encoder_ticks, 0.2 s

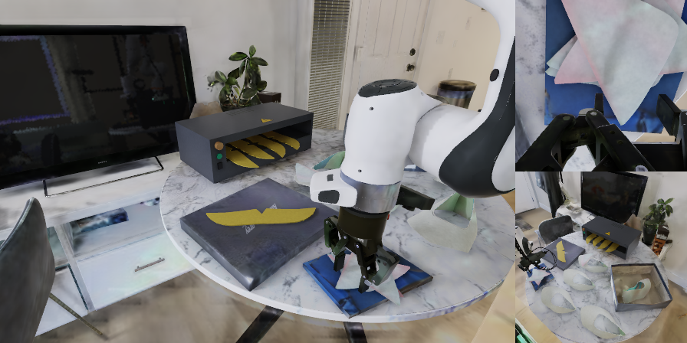R joints 25 27 6 -147 -34 174 -19, 326 259 36, 0 0 -100, -99 13 0, 55. Camera 144 627 445, 69 -56 -45, -64 -77 -2
2329,2351,2119,378,1666,4031,1827,55

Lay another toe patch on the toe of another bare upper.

2341,2384,2109,405,1662,4034,1831,56
